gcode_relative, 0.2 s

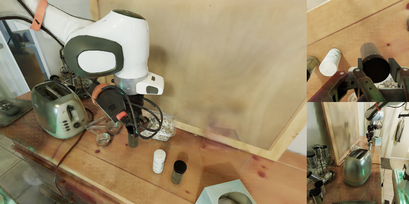R 392 -362 169, 1 1 -100, 36 93 2, 45. Camera 95 -571 544, 74 34 -58, 46 -89 6

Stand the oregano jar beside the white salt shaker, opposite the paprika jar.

G91 G1 X-1.3 Y-3.9 Z-17.7 A0.0 B0.0 C-0.1 S4.9
